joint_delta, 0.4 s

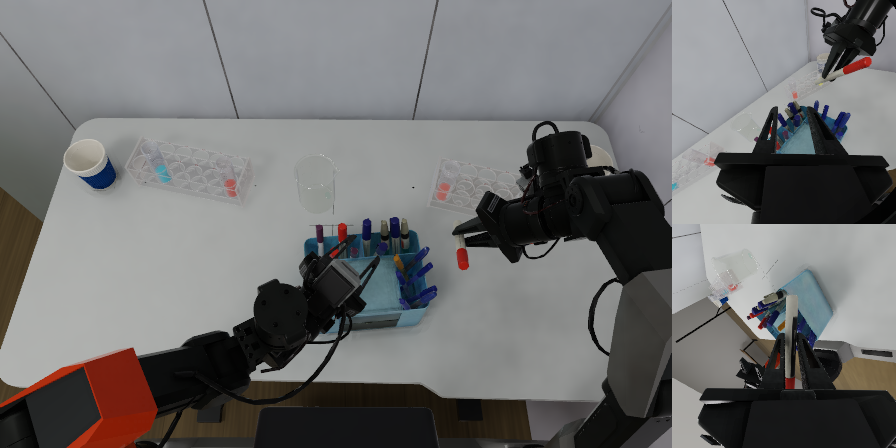R joints 7 109 -94 59 36 50, 321 -186 188, 17 62 -77, -53 -60 -60, 14. L joints -60 100 -50 -42 21 12, 277 -30 227, 78 -62 -11, -62 -74 -27, 37. Camera 5 -5 853, 45 1 -89, 1 -100 -1

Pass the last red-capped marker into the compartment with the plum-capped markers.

R556501472456551630486 L438532513380563585501
